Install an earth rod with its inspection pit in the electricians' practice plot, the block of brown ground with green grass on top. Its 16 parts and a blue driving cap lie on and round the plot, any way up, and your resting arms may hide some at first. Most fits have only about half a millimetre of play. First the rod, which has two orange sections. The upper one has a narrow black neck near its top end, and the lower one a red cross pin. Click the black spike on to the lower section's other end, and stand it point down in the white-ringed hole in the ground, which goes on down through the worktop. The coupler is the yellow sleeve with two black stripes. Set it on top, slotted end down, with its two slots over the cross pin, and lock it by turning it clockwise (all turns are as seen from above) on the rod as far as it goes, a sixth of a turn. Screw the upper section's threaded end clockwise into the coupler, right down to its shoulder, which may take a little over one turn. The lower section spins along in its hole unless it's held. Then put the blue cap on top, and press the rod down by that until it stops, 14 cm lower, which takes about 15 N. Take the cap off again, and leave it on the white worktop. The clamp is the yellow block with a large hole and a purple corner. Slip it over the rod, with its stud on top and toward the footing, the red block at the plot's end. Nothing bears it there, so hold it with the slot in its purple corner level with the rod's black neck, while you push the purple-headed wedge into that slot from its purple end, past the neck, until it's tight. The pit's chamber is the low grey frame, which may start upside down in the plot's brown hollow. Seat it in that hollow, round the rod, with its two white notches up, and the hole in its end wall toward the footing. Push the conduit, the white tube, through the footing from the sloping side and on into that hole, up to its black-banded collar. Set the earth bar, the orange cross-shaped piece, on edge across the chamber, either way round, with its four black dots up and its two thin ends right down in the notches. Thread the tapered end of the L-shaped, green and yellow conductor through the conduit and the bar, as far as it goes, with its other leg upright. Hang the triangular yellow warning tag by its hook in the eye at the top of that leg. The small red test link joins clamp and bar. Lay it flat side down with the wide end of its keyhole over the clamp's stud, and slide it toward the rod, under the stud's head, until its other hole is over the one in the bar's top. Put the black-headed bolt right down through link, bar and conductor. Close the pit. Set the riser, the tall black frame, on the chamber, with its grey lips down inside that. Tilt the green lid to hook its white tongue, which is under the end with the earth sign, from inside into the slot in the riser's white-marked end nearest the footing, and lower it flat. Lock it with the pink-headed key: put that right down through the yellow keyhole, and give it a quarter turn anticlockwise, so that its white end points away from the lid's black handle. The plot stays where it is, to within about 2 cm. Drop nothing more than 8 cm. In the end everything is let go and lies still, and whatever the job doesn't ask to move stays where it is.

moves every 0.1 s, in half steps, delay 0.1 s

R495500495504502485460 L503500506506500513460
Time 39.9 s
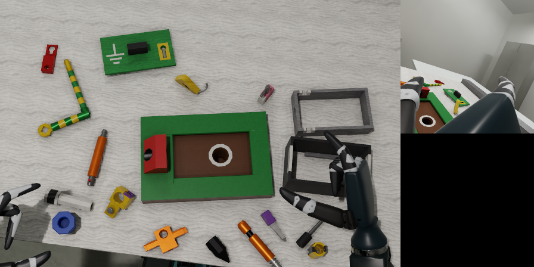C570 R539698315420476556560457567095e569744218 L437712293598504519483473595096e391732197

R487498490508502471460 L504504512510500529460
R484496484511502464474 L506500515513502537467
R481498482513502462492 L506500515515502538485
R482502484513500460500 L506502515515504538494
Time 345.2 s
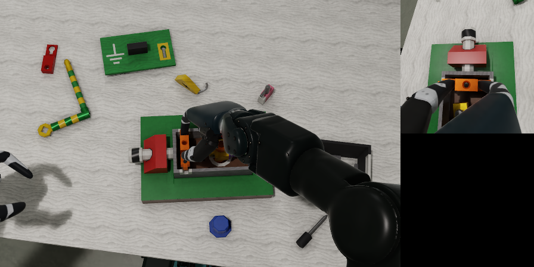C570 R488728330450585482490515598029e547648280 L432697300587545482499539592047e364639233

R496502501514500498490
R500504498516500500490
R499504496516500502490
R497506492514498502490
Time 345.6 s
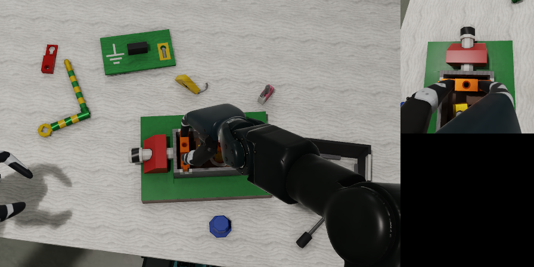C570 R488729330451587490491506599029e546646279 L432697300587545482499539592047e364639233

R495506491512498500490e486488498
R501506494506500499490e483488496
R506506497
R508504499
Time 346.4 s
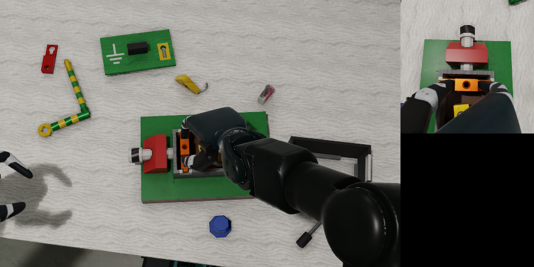C570 R488730329451587496490499600029e545645279 L432697300587545482499539592047e364639233

R503512492
R503510494
R501508496
R501508496
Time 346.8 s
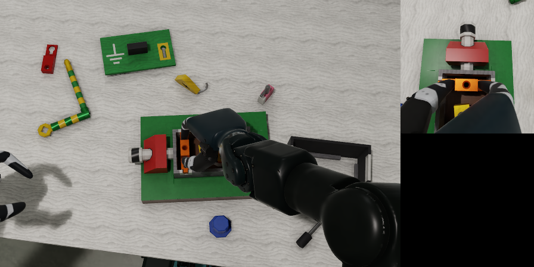C570 R488731329450587497490498600029e545645279 L432697300587545482499539592047e364639233

R501506496
R501506496
R501506496
R501506496
R502504498
R502504498
R502504498
R502504498
R500504498
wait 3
R500502500500500500527
R498500500500500500527
R498500500500500500516
R500498500500500500506
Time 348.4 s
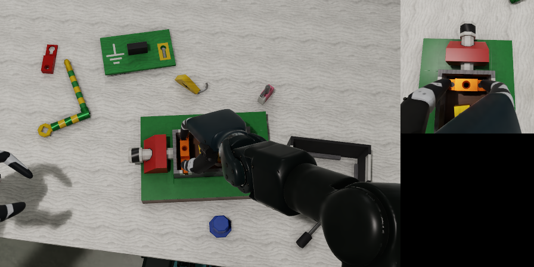C570 R488731329450587497491498600042e545645279 L432697300587545482499539592047e364639233

hold
hold
R504480501 L501500508508510511478
R510462501 L500500516513518520478
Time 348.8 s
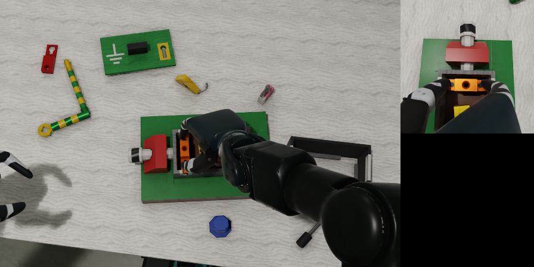C570 R488731329450587497490498600043e545645279 L432697300586547481499539592045e364639233

R522446495 L505498522516522526490
R532430500 L505498524518524526500
R547432490501500504500 L505500524515522524500
R558438482499500506500 L505502522513518522500
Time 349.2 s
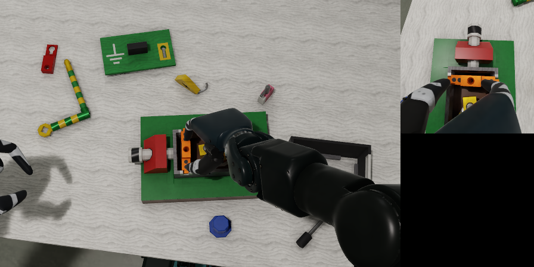C570 R491724326451587494489500599043e549639277 L432698304574563476507529595029e367636238

R558444482 L504502518511516519500
R562448482501502504500 L504502516508516517500
R564448477499502506500 L502504518509516519500
R567448475499504506500 L504506518511516519500e511498523
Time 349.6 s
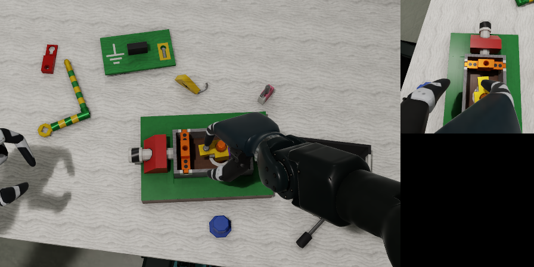C570 R500716320449586492488502599044e558631272 L432699307562573473514524596029e369634242

R547462488501504506500 L506502511508510511500e504504514
R545462486501504506500e562486469 L501506510506508511500
R555462476501504506500e576486462 L496514515506510517500
R569460471499506508500 L500512518509514519500
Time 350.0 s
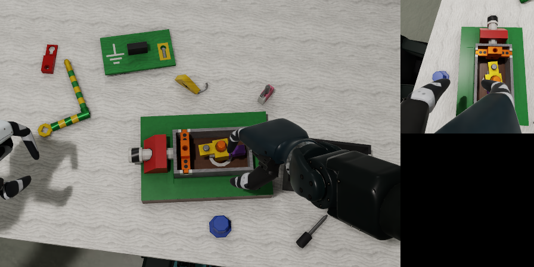C570 R509711315447584491488503599044e569627266 L433699310553581473520519596029e371634246

R555470489501506506500 L502506512506510513500
R551468487503506508500 L502508512506510513500
R555466474501506510500 L500510516508512517500
R564462467501508510500 L503512520511514519500
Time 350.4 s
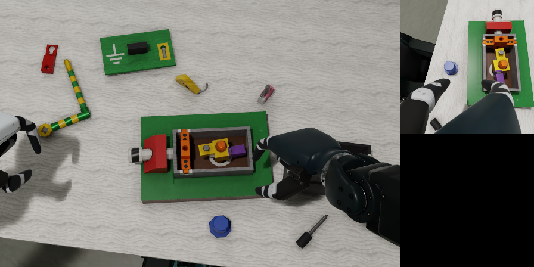C570 R519706311444582491491504599044e580625259 L432701313542587475525516596029e373633249

R550472485503508506500e562502453 L504508512508508511500
R546472482503508510500e566510451 L504510514508508511500
R557472474502510512500 L501514520510510517500
R572476464500512512500 L503516522511512519500
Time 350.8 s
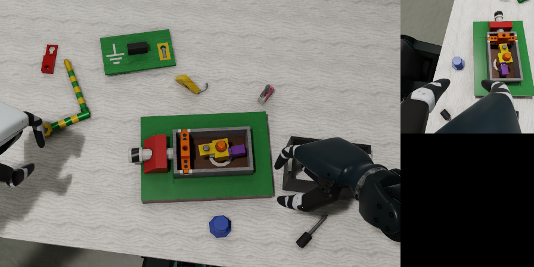C570 R528701306440580494494503600044e590624251 L433702316531592478531512594029e376632252

R554478481503510510500 L502510516508506511500
R550474481506510511500 L500514518510506513500
R557474474506512511500 L499520524512508517500
R568474465504514514500e575534409 L503524526513510518500
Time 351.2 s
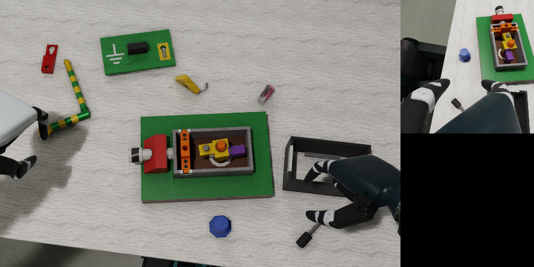C570 R538699300436577498500503600044e600626240 L433705320520596483535509593029e378631256

R550480479504512512500e558532434 L504516516508506511500
R554484481506516513500 L503522522511502509500
R565492471504518514500 L501530534518500512500
R574486464506520517500 L503540536518500514500
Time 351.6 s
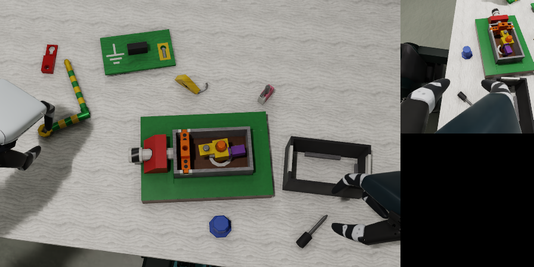C570 R548696295431572504506501600044e610630228 L433708326512599493537503593029e382631261

R551486477506514513500e540538424 L504532518509500509500
R551490475506516515500e536544422 L505534520508492501500
R562498467506520517500 L504540532513484494500
R568506463502522518500 L502546528511484494500e508544531
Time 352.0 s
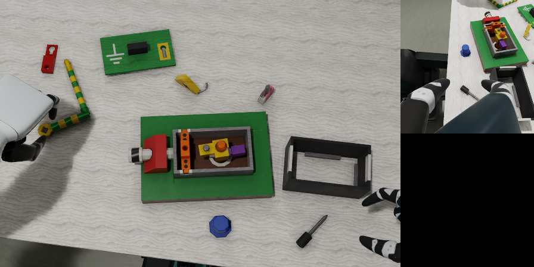C570 R558694290426566513515498599044e617636214 L433713333508600504533494594029e385634267

R544500480502514512500 L505548522506480487500
R517496494503506506500 L503546524505474479500
R504494499 L500540526504472483500
R502494502 L500530528504474485500e548512538
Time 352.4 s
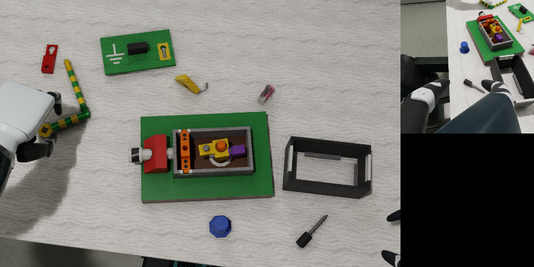C570 R565695286423561519524500597044e620641204 L433722337520597510514487598029e392638274

R502496502 L503528526502474482500
R502496502 L501532522497472478500
R502496502 L499536520493470477500
L501532522493470477500
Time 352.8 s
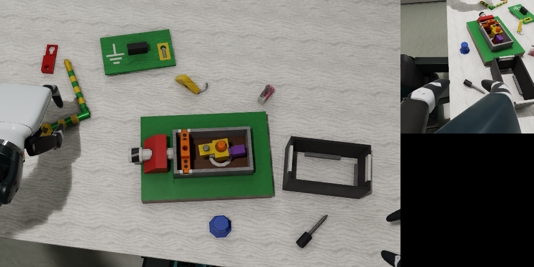C570 R565695286423561519523499597044e620641204 L434726342531594515492486599029e397641280

L503532520493472477500e521526521
L503532520491472477500e527518521
L504532518488476483500
L504528518488480485500
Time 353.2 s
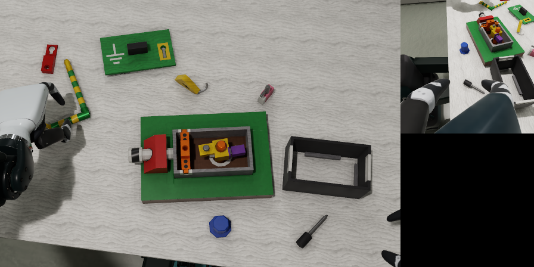C570 R565695286423561519523499597044e620641204 L434732346542589517470496595029e400646283

L507528509493490491500
L504526503e520512513
L502526500e522508513
L500520502
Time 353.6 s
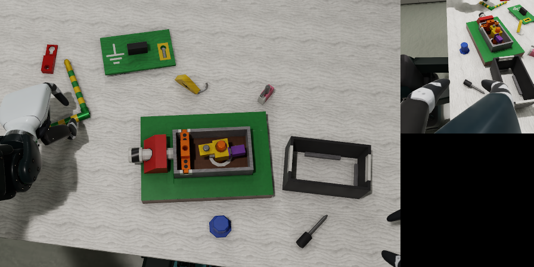C570 R565695286423561519523499597044e620641204 L435737347546587516464502593029e402649285

L503516504
L502516502
L502518502
L500514502
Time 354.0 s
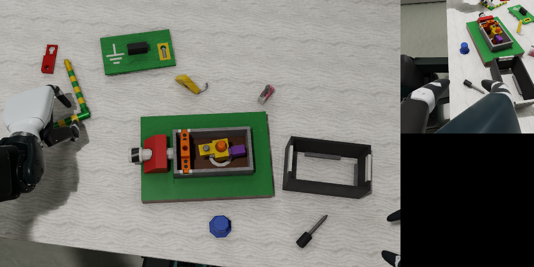C570 R565695286423561519523499597044e620641204 L435740348546588516464502593029e404651286

L500508500
hold
hold
hold
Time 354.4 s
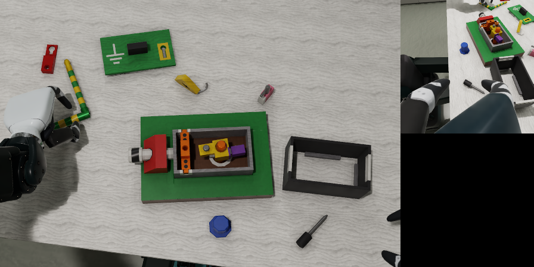C570 R565695286423561519523499597044e620641204 L435741348545588516464502593029e405652287

L502510502
L504518501
L504516499
L504516499
L504514503
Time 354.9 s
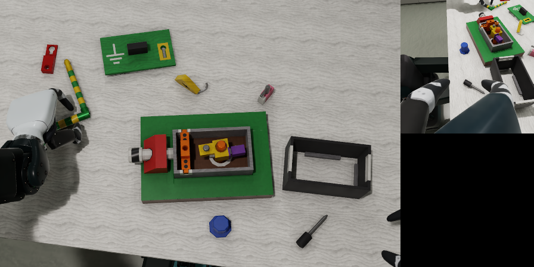C570 R565695286423561519523499597044e620641204 L436744348545588516464502593029e406654287

L504516501
L504512501
L504512501
L504514501
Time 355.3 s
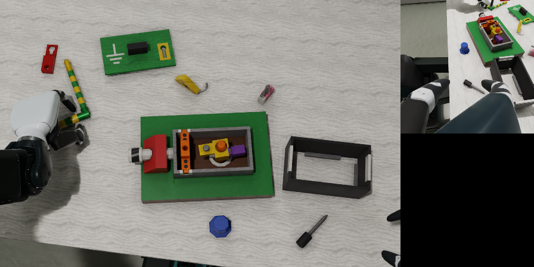C570 R565695286423561519523499597044e620641204 L436746348545588516464502593029e406656288

L502510500
L500504500
hold
hold
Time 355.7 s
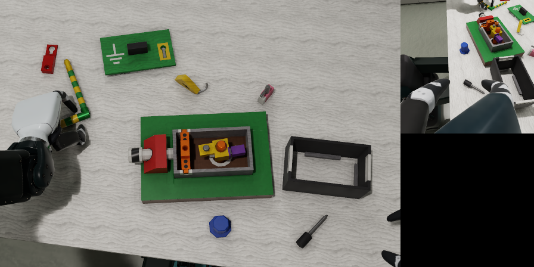C570 R565695286423561519523499597044e620641204 L437747348545588516464502593029e407658288

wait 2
L500504500
L500506500
L500506498
L500506498
L500506498
L500506498
L500506498
L500506498
L500506498
L502504498
L501504496500500498473
L499502496500500498473
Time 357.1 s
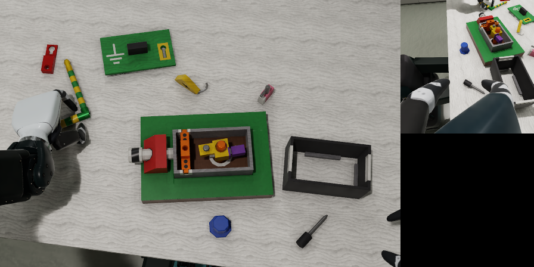C570 R565695286423561519523499597044e620641204 L437748349546587517464501593022e407658288

L500502498498500500492
L500500498498500500492
L500500498500500500492
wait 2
L500482500
L500462500
L502454498502506500492
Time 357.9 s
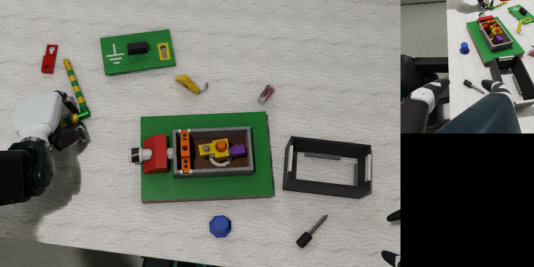C570 R565695286423561519523499597044e620641204 L437747348546587516464502593014e406657288

L498450500508510499492
L493460495512520498492
L493470491516526498492
L486476488518528500492
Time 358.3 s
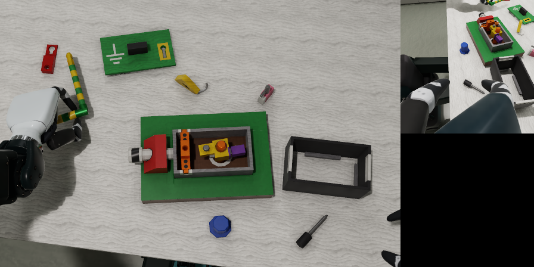C570 R565695286423561519523499597044e620641204 L437740347549586515474498596014e403652286

L484480486520530501492
L484482484523530505492e445516469
L483486482523528507492e443522467
L482488484521524507492
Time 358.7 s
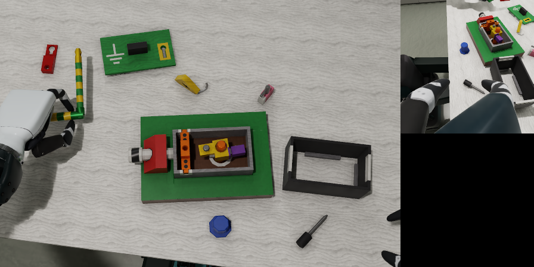C570 R565695286423561519523499597044e620641204 L436735345550585516497483599014e396653282

L484490486521524509492
L488488487524524513492
L488488487524524515492e464514475
L488488487525524519492e462516471
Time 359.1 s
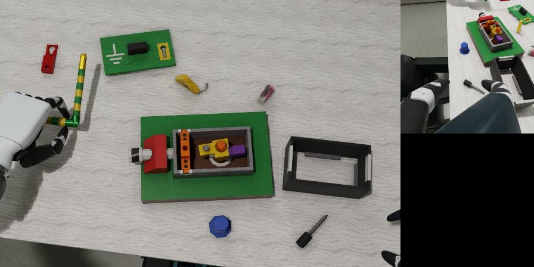C570 R565695286423561519523499597044e620641204 L435734341547586520517469593014e390655278

L483490490522520517492
L484492488523520519492
L490488489525522521492
L490488489523520521492e475506477
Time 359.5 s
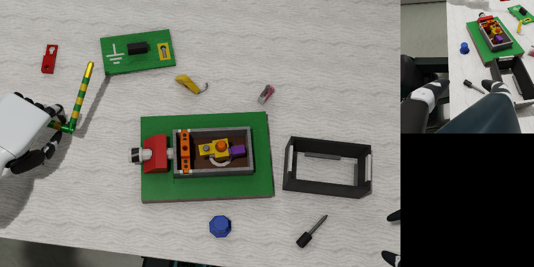C570 R565695286423561519523499597044e620641204 L433732339539588527537459583014e385657274

L493486491523520521492e470510474
L487486494525518521492
L488492489523518523492
L492492489523518523492
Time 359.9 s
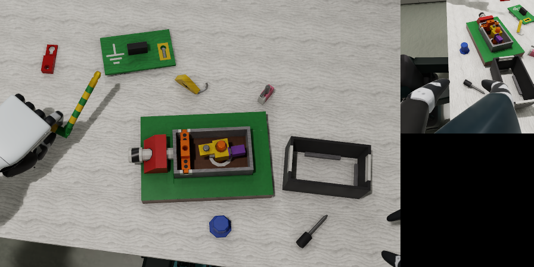C570 R565695286423561519523499597044e620641204 L431730337529588537555453569014e382657271

L494492487523518523492e481504480
L496488488524518525492e476506475
L491486493523516523492
L490492489523516523492
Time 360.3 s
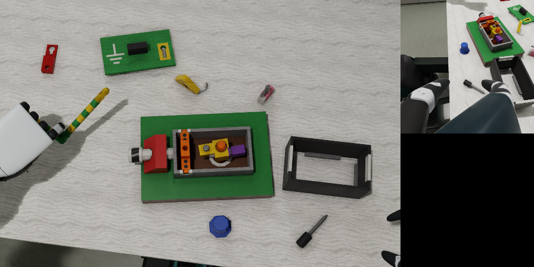C570 R565695286423561519523499597044e620641204 L431729335519586547572455553014e379658268

L493492491524516525492
L490492489523512523492
L490492489524512525492
L490494489524514525492
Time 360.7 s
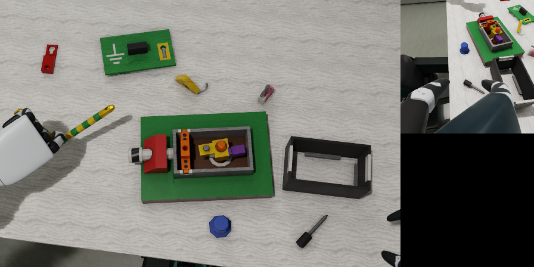C570 R565695286423561519523499597044e620641204 L430727333510580559585463536014e375659264

L492494489521514523492
L492494489523512523492
L492494489524512525492
L492496489524512525492
